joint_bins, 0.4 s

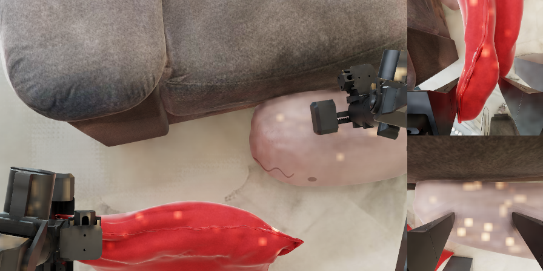R joints -26 173 91 4 -14 -23, 400 -402 -146, 30 13 -95, 0 -99 -14, 85. L joints -21 115 34 2 5 82, 258 135 58, 17 -16 -97, -96 22 -20, 50. Camera 148 -60 991, 23 -5 -97, -21 -98 0

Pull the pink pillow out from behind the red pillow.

128 126 126 129 127 128 255 128 128 128 128 128 128 134
